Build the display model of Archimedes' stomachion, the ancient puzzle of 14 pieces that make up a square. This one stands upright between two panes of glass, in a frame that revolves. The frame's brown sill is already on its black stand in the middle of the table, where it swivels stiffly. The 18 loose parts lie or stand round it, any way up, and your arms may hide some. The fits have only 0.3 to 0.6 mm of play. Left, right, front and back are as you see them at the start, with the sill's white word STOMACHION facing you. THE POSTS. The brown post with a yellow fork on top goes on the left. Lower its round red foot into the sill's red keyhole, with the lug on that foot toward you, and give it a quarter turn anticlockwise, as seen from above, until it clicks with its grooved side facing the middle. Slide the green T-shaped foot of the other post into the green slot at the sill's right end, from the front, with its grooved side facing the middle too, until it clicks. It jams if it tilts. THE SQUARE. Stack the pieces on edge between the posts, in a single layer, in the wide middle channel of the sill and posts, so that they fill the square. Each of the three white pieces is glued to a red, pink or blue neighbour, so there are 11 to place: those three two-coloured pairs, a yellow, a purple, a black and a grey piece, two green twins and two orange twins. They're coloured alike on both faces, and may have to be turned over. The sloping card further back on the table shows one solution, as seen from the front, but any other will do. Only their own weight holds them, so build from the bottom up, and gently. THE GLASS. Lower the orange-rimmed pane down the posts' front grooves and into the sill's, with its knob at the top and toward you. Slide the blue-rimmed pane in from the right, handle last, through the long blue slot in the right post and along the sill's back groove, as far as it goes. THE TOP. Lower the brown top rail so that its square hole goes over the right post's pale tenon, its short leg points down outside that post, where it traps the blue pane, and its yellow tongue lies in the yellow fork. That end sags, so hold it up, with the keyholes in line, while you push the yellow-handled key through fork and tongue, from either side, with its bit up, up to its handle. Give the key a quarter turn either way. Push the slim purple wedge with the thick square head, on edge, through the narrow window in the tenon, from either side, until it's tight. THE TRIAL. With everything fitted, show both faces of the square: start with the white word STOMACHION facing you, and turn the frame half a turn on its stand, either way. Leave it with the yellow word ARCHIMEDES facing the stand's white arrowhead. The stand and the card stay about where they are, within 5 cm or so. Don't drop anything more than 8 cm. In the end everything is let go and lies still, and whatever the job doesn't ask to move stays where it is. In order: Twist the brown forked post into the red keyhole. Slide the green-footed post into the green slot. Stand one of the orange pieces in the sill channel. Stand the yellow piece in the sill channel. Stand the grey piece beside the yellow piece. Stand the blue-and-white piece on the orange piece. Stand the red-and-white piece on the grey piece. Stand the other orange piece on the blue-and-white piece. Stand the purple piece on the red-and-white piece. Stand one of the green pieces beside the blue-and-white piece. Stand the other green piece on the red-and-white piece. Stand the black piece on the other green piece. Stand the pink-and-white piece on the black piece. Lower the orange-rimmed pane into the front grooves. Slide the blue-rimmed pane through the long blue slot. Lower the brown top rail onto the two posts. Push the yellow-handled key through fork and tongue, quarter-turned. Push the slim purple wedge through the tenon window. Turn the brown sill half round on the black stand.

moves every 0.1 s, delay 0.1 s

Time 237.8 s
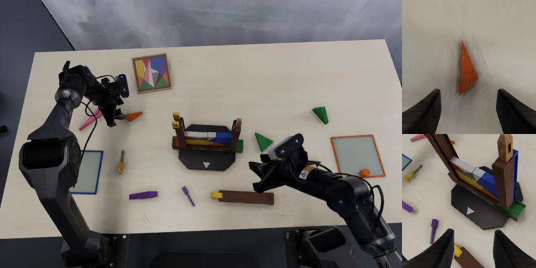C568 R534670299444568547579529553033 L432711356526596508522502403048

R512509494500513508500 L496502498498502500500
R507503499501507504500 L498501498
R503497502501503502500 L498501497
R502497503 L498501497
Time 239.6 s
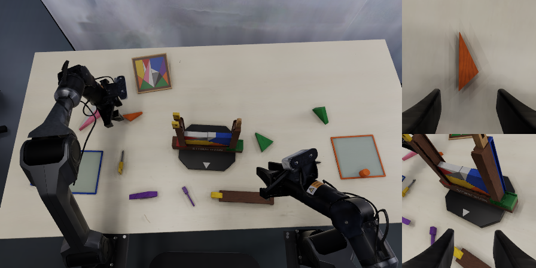C568 R538673296445564554583536542033 L431713355527596505520499402048

L508524502
L509521502
L509517502
L508511502
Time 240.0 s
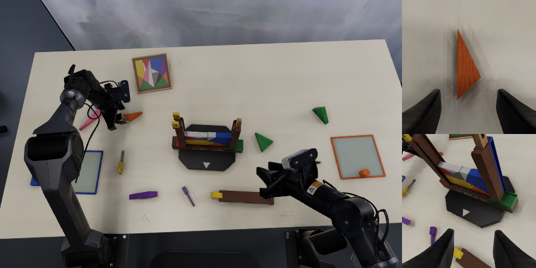C568 R538673296445564554583536542033 L431719356526597504519499402048

L507510501
L507510501501500498500
L508511501
L508511501
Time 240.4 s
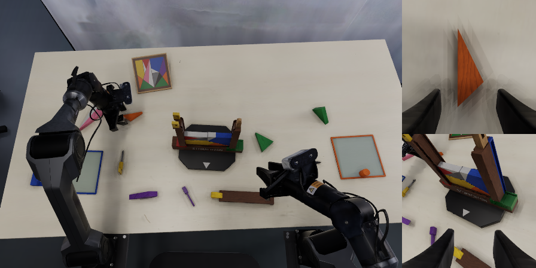C568 R538673296445564554583536542033 L432722356526597504519499402048

L508510501
L508507500
L507505500
L506504500501500499460
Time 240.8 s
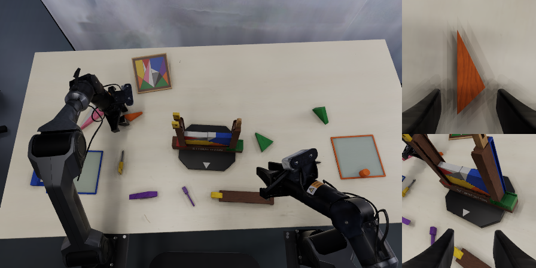C568 R538673296445564554583536542033 L432724356526596504519499402048

L506503500501500499460
L506503500501499499467
L506502500500499499482
L506502500500499499482
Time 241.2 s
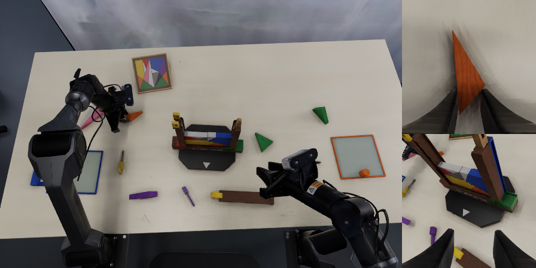C568 R538673296445564554583536542033 L432725356526596504518499402019

L505502500500500499482
L504502499
L503502499
L502502499
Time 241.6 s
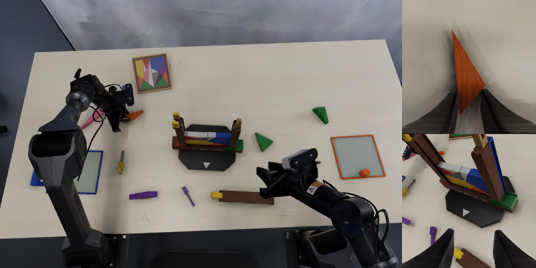C568 R538673296445564554583536542033 L433725356527596505519500402019

L502502499
L502502499
L502502499
L501502498
L499501498
L499501499
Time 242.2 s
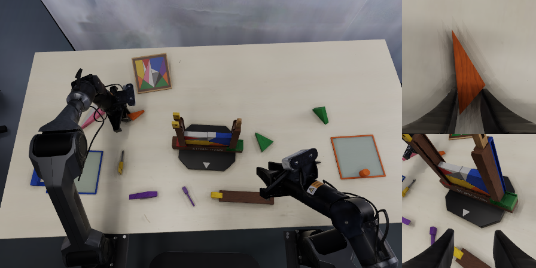C568 R538673296445564554583536542033 L434725357527596505518500402019

L499501498
L499501499
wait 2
L499501500500500500530
L499501500500499500530
L499501500500499500524
L499496503502500500505
L498497502
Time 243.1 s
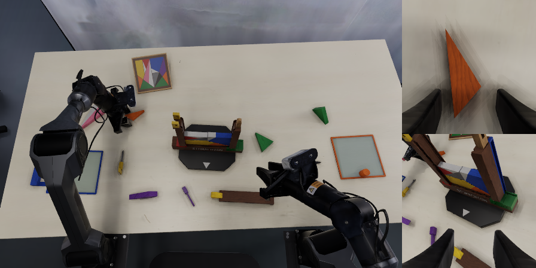C568 R538673296445564554583536542033 L434726356527596504519498402047

L499497502
L499497502
L496488500500499501500
L493479498
L491471498
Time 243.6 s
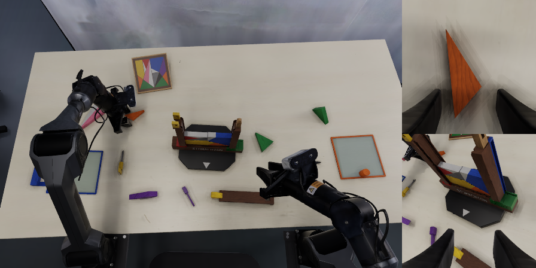C568 R538673296445564554583536542033 L434726356527596504519499402047

L489465498
L490472499
L492481501
L494489501
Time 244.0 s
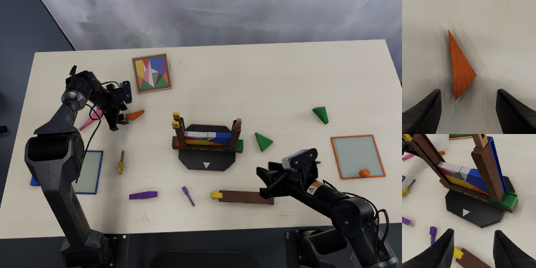C568 R538673296445564554583536542033 L433719355528596504519499402047

L494491501
L494491501
L494491501
L495493501
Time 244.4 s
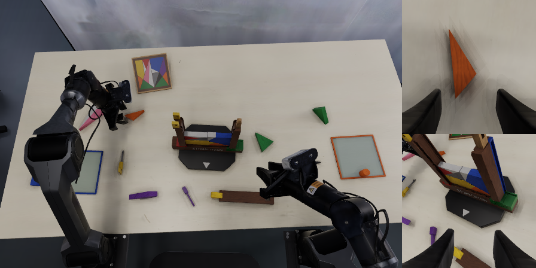C568 R538673296445564554583536542033 L433718355527596504519499402047

L497495501
L499497500
hold
hold
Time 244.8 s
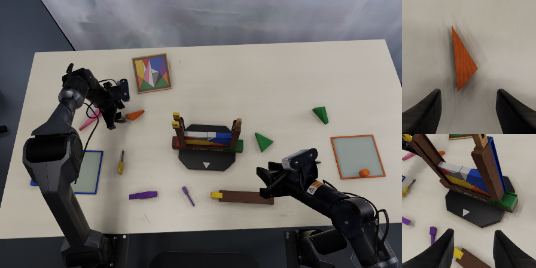C568 R538673296445564554583536542033 L432716355527596504519499402047

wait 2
L505505502500496500500
L510510504501492500500
L512515504501492500500
L512518504501494499500
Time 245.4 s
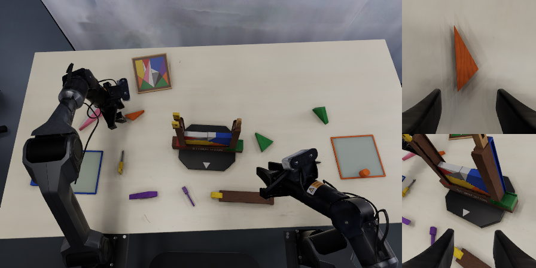C568 R538673296445564554583536542033 L432717356526596505524499403047

L510518502501497499500
L509518501
L508516500
L508516500
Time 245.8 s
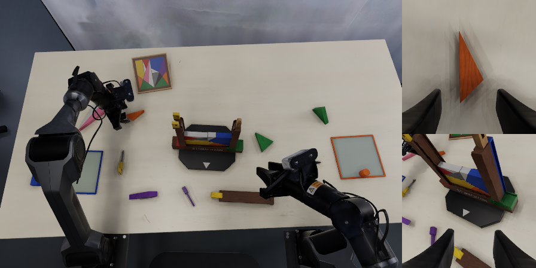C568 R538673296445564554583536542033 L434720357525596508527501404047

L508517500
L509518499
L509517499
L508514499
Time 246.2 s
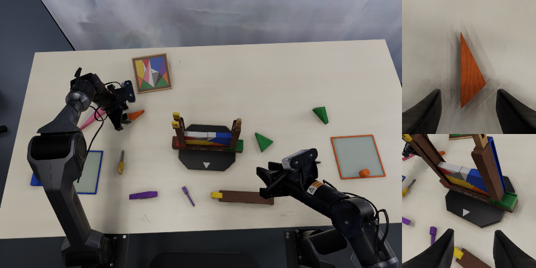C568 R538673296445564554583536542033 L434722357525596508527501404047

L507511499
L506510499499499499460
L506509498499499499460
L506509498499499499467
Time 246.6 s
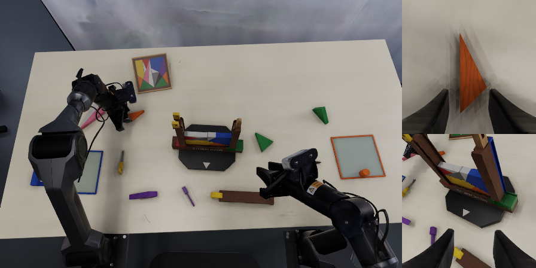C568 R538673296445564554583536542033 L435723357525596508527501404024

L505508498499499499486
L504511497
L504511497
L503511497
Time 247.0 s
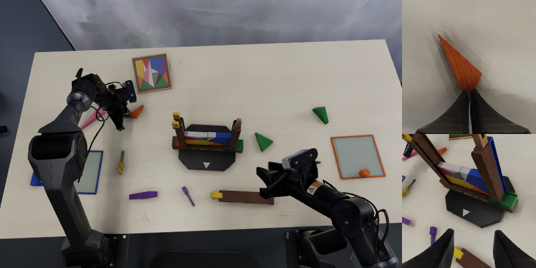C568 R538673296445564554583536542033 L435722358526596509528502404000

L503511497
L503511497
L503510497
L503510497
L503510497
L503511497
L503511497
L503510497
L503510497
L503510497498500500540
L503510497498500500540
L503511497498500500537
L503507496498500500517
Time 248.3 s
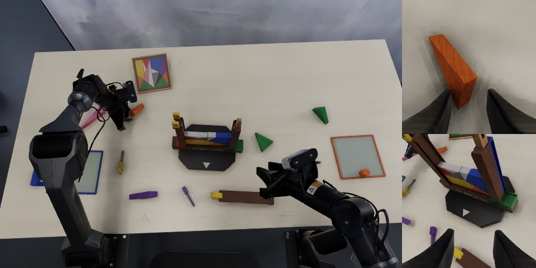C568 R538673296445564554583536542033 L435724358526596509529501404036

L501499498499500500505
L500496500
L500496500
L499496500
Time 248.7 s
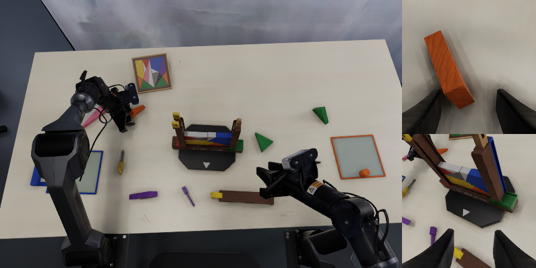C568 R538673296445564554583536542033 L436726357526596508529500404047

L496487498
L493478495499501500500
L492473495
L491467496
L490471501
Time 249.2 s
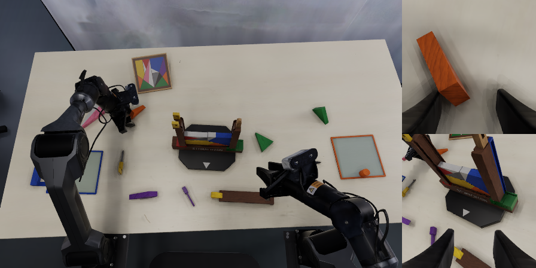C568 R538673296445564554583536542033 L437724355527596504528496404047

L490476504
L491481505
L491483505
L491483505
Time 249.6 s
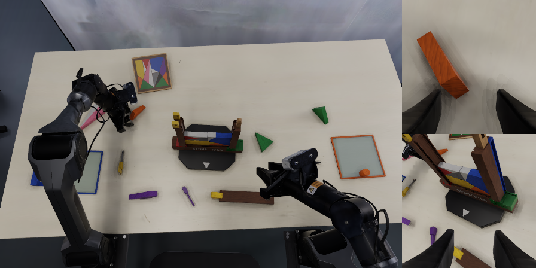C568 R538673296445564554583536542033 L436722354528596504528496404047

L491483505
L493485505
L496491503
L498497501
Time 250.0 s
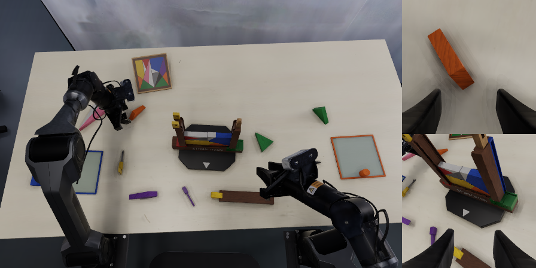C568 R538673296445564554583536542033 L434718356526596506528498404047

hold
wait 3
L504500501501493497500
L508499501503486493500
L510496502506476490500
